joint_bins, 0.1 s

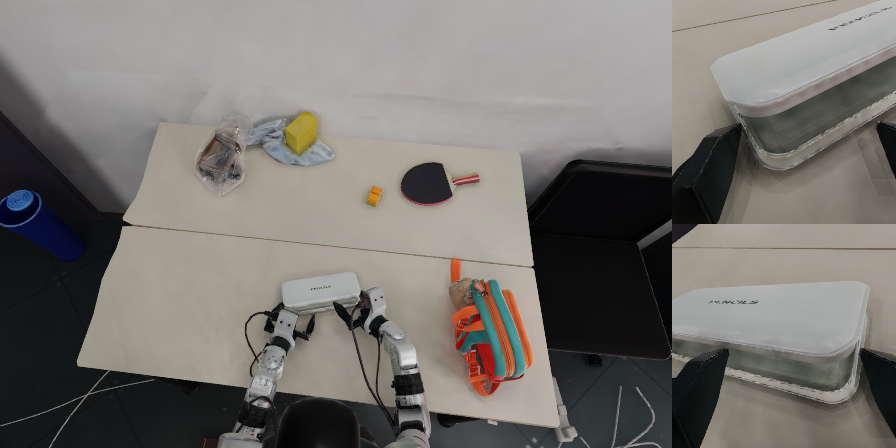R joints -34 -17 5 7 33 41 20, 372 -38 39, 66 66 -36, 54 -75 -38, 83. L joints -10 9 -9 -20 -4 39 0, 333 96 21, 89 -24 -40, -27 -96 -4, 83. Camera 38 -9 1047, 48 2 -88, 7 -100 2

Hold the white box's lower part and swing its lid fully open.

127 131 122 130 134 133 125 255 128 128 128 128 128 128 128 255
